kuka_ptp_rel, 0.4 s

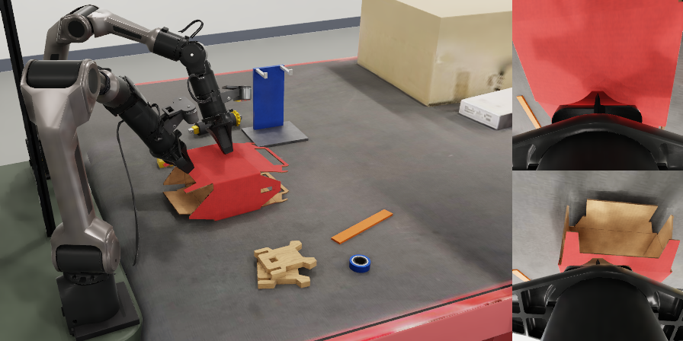R joints 61 90 -54 -38 45 76, 247 -59 116, 51 5 -86, -14 99 -2, 0. L joints -32 114 -88 -20 51 -22, 362 4 109, 18 -39 -90, 5 92 -39, 0. Camera -63 -1136 692, 35 81 -47, 92 -40 0

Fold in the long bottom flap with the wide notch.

R: PTP_REL {A1 0.02, A2 4.51, A3 3.44, A4 -8.40, A5 -5.48, A6 9.59}
L: PTP_REL {A1 -0.02, A2 0.26, A3 0.49, A4 0.29, A5 -0.13, A6 -0.14}
